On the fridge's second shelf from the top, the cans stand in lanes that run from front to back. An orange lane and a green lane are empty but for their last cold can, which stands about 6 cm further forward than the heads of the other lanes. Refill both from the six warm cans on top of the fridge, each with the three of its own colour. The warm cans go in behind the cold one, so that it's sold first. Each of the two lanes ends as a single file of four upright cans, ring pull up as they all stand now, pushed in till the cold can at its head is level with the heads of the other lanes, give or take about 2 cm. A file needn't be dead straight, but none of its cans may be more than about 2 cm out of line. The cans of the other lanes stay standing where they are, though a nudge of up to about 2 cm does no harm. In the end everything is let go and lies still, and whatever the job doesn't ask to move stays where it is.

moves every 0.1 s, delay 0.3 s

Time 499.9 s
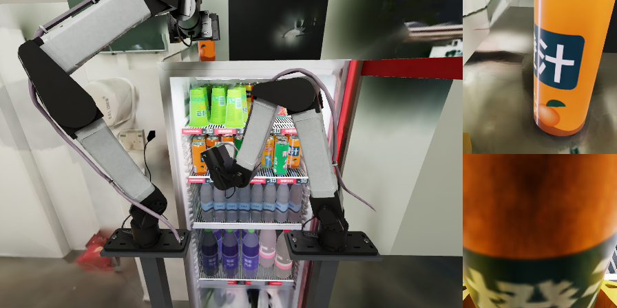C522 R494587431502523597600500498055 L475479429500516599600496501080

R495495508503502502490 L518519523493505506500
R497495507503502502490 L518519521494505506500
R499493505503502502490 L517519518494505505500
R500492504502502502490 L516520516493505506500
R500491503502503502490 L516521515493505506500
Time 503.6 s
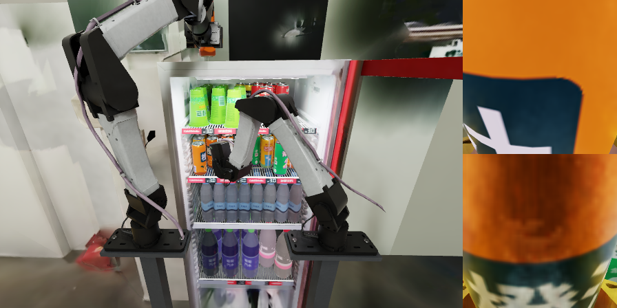C522 R493592463505518598600503494063 L479482449504526597600503495055

R497519455495496496500 L493488466503497497490
R499515468496497498500 L488488462504497496490
R502513480496498498500 L485491460504496496490
R503514490496498498465 L485497462503495497490
R502514493496498497465 L488505466501495498490
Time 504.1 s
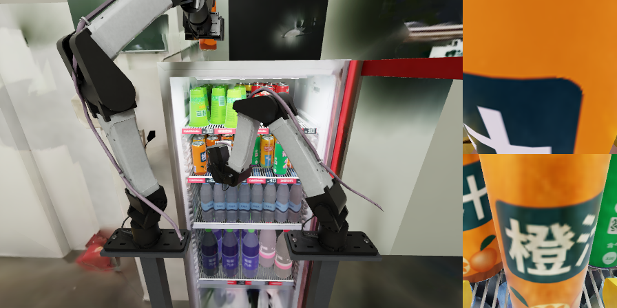C522 R491592455504518598600502496071 L481478439507526596600504492055

R502515501496497497483 L491511471499495499490
R501515509496497497500 L491514473499495500490
R500515516496496497500 L491515477500495499490
R499516522496496497500 L489514479501494499490
R498522522494495495500 L488517483501494499490
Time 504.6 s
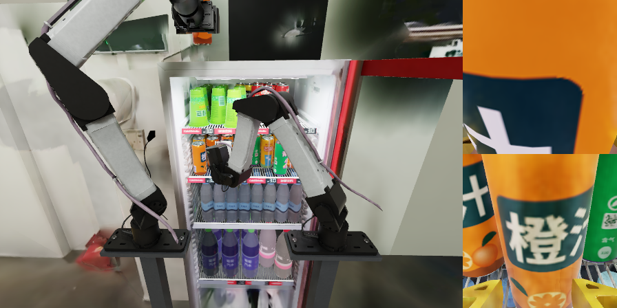C522 R492592454505517598600503494036 L479476424510524597599502490055

R497526523493494494500 L489520487501494499490
R497529523493494494500 L491524492501494500490
R497531523493493494500 L493524496502494499490
R497530524493494494493 L495527499502494500490
R497530525493494494493 L495529500502495500490
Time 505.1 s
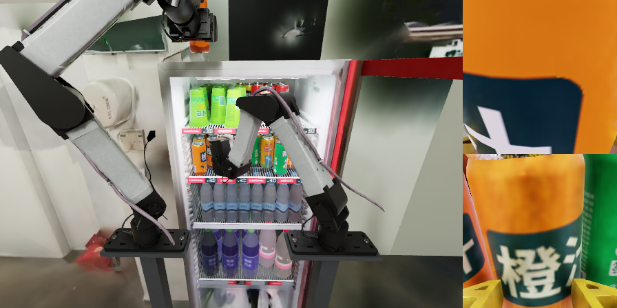C522 R493588464507515599599507492036 L478482416510524596599502489055

R497530519493494494489 L495531500501495501490
R496530512493493494492 L495532500501496501490
R495531504493494494500 L495533500501496501490
R495532499493494494500 L496534500501496501490
R495531484493494494500 L495535500501496501490
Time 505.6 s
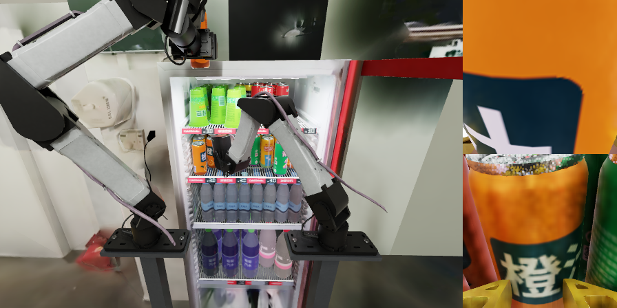C522 R494588474507515599599506492025 L477492416509523597600501491055

R495531469493494495500 L496535500501496501490
R495530456492494494500 L495536499501496502490
R494524449493495495500 L495536499501496502490
R493512449496496498500 L495537499501497502490
R497507451497497499500 L496538499501497502490
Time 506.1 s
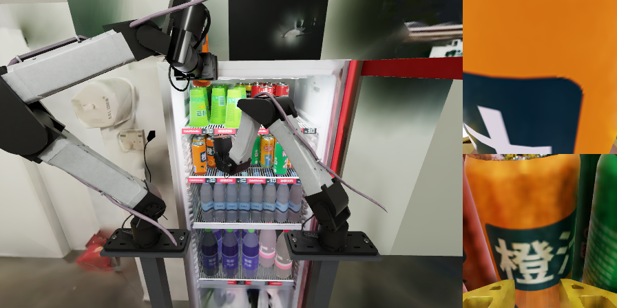C522 R494590472506516598600504493023 L478505416508522597600500491055

R505507452496498498540 L496539499501497502490
R512504454497498498540 L496539499501497503490
R518498457498498498536 L496539500501497503490
R522496460498498498517 L495539501501497503490
R525494464498497497508 L495540503501497503490
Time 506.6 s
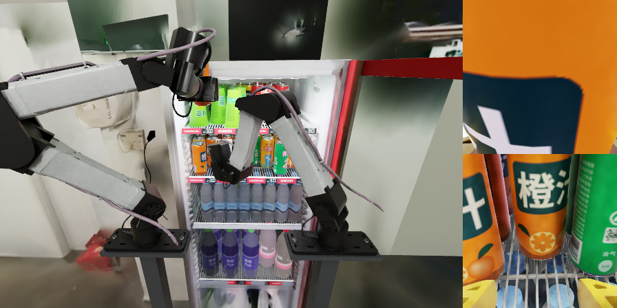C522 R493590455504517598600502496053 L478518416508521597600499492055

R526493466498497497500 L494540505500497503490
R527492469498496496500 L495540507499497503490
R527492471498496496500 L495540508499498503490
R527492475497496495500 L497541509498499503490
R528492477496496494500 L498541509498499503490
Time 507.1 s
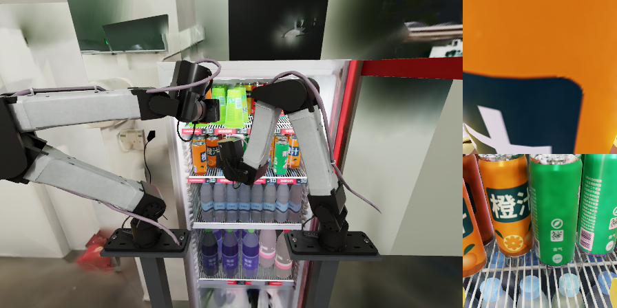C522 R503580442504514599600505495079 L478532418508519598600499492055

R528491480495497493500 L501541509498500503490
R528491483494497493500 L502540509498500503490
R526490485493498494500 L504544508497500504490
R524489486493498495500 L504544507497499504490
R522489488493498497500 L505543507497499503490
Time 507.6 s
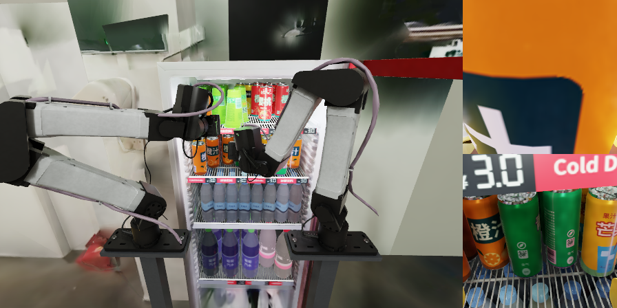C522 R515568434505512599600506494079 L477544422506518598600497494055

R520487490492498498500 L504543507497498503490
R516484493492498500500 L504540506498498502490
R511477495493498503500 L504540505498498502490
R509476495493499504500 L504541504498498503490
R508478495492499503500 L504541504498498503490
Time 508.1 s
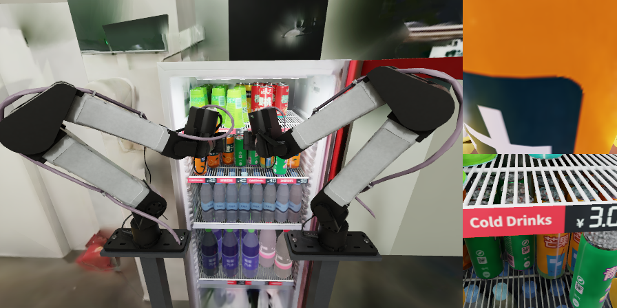C522 R528557429511519598599499489079 L482558426507520598600500493055

R507479495491499504500 L503541504497497503490
R506480495491499504500 L503540503497497503490
R499490498493497504500 L498529500498497502490
R498493498493497504500 L497525500499497501490
R498498497490497502500 L497521501500497500490
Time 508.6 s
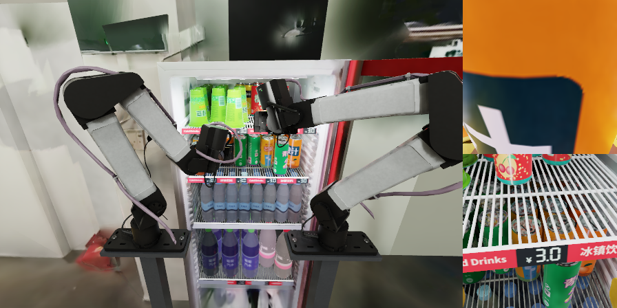C522 R536543426515526595599498484079 L488571431507521598600500493055

R498496497491498502500 L497524501499497502490
R495499500494497503500 L496519499498497502490
R495504500493497502500 L496513499499497501490
R495507499492497500500 L497508500500497499490
R494505500492497501500 L498508501501497499490
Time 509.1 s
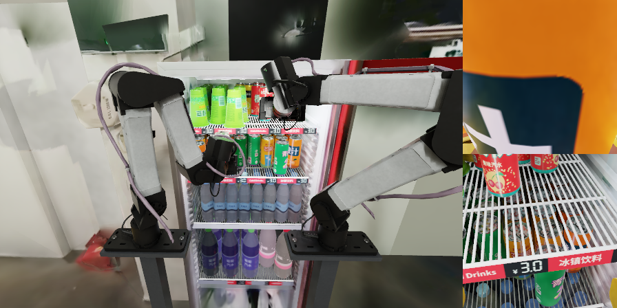C522 R540534424516531594598501482079 L490581433506523597600502493055

R494506500493497501500 L499506502501497498490
R494508501492497501500 L499505503501497498490
R494509500492497500500 L500504503501497498490
R493508501492497500500 L500503503502497498490
R492511502493497500500 L498501502501497498490
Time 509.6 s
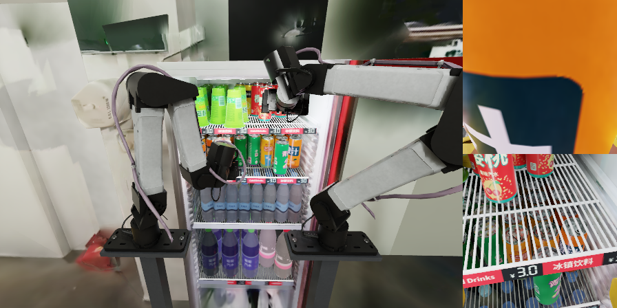C522 R541530423516534593598502482079 L491585433506524597600504493055

R491513503494497500500 L496499501501497498490
R491516503493497499500 L496497500501497498490
R491516502493497499500 L495498500501497498490
R491516502493497499500 L495498500501497498490
R491516502494497499500 L495498500501497498490
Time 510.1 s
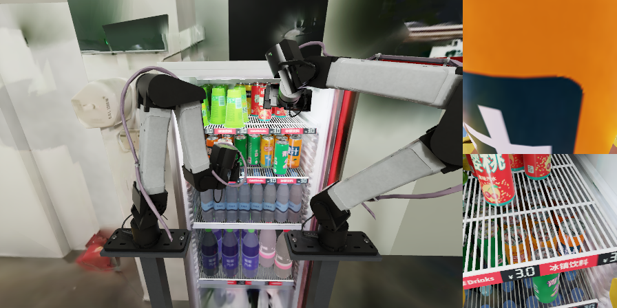C522 R542528422516535592598504481079 L492587434506524597600503493055

R492513502495497499500 L496498500501497498490
R495509501497498499500 L496498500501497499490
R497507500 L496498500
R499504499 L497498500
R500503499 L498499500
